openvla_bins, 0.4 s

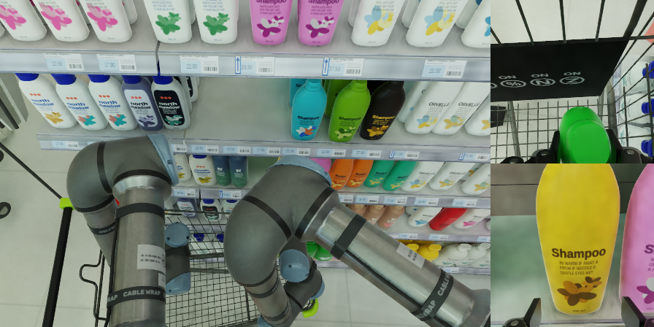R 141 84 1104, 6 -59 80, 100 4 -4, 77. L -287 363 1235, -29 51 81, -7 -86 51, 44. Camera 749, -2 -52 -85

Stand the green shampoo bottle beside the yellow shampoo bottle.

128 128 128 128 128 128 224 128 128 128 128 128 128 14
